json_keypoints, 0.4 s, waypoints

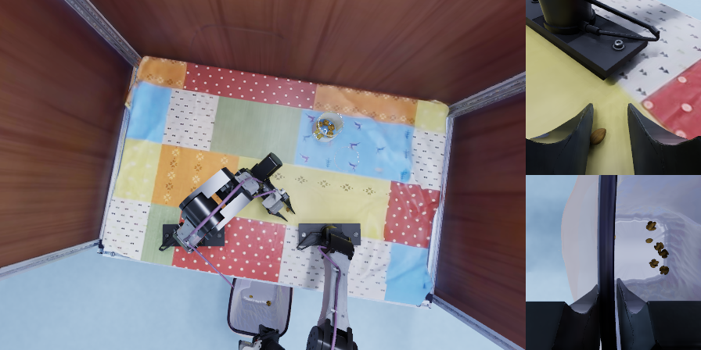R -361 8 -74, 14 64 -75, 99 -16 5, 12. L 64 -95 16, -74 -67 -2, -67 74 -1, 33. Camera 151 -5 869, 6 0 -100, -1 -100 0
{"right": {"points": [-378.5, -69.1, 16.3, -376.8, 10.4, -75.0, -345.6, 5.3, -73.4]}, "left": {"points": [153.1, -14.0, 18.2, 46.7, -75.3, 15.6, 82.2, -114.3, 15.9]}}

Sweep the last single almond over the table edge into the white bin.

{"right": {"points": [-378.4, -69.1, 16.3, -371.1, 9.5, -74.7, -351.4, 6.2, -73.7]}, "left": {"points": [79.2, 12.2, 18.2, -35.3, -31.7, 12.5, -7.4, -74.6, 11.8]}}
